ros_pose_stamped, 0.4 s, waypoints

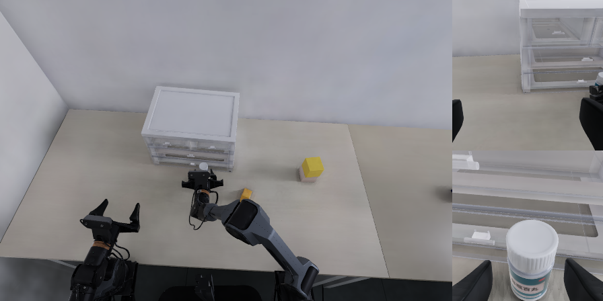R 399 47 38, 91 7 -41, 9 -100 2, 59. L 181 285 193, 97 -6 -22, -7 -100 -2, 98. Camera -105 -49 1016, 53 0 -84, 5 -100 3
right_pose: {position: {x: 0.3988, y: 0.0466, z: 0.0375}, orientation: {x: -0.839, y: -0.043, z: -0.542, w: 0.015}}
right_gripper: {position: 0.0595}
left_pose: {position: {x: 0.1814, y: 0.2847, z: 0.1934}, orientation: {x: 0.780, y: -0.032, z: 0.625, w: 0.014}}
left_gripper: {position: 0.0984}

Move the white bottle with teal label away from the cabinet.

right_pose: {position: {x: 0.4048, y: 0.0467, z: 0.0347}, orientation: {x: -0.840, y: -0.043, z: -0.541, w: 0.019}}
right_gripper: {position: 0.0586}
